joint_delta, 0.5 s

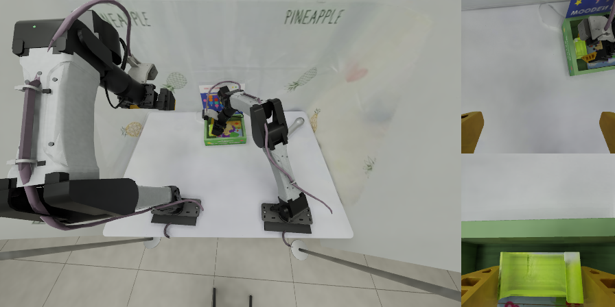R joints 30 143 120 -52 -36 -61, 411 124 43, -12 61 -78, 99 13 -5, 60. L joints 12 76 97 -84 7 12, 273 266 315, 47 -2 -88, -3 -100 1, 94. Camera -72 -8 624, 49 3 -87, 6 -100 -1

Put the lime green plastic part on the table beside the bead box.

R480309321569530596496
